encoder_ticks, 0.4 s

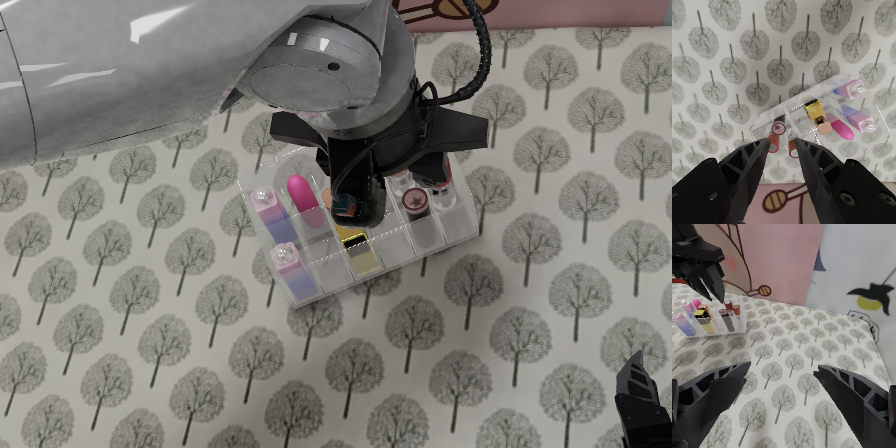R joints -117 -78 123 -135 -2 50 48, 363 -304 132, 79 20 -58, 27 -96 2, 79. L joints -15 -100 40 -56 -11 -31 -56, 502 -87 115, 14 0 -99, 3 100 0, 28. Camera 170 -217 713, 42 26 -87, 14 -97 -21
717,1159,3450,514,2020,2618,2589,79,1876,906,2505,1416,1922,1690,1413,28

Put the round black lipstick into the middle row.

717,1159,3450,514,2020,2618,2589,79,1883,898,2499,1430,1927,1675,1409,30
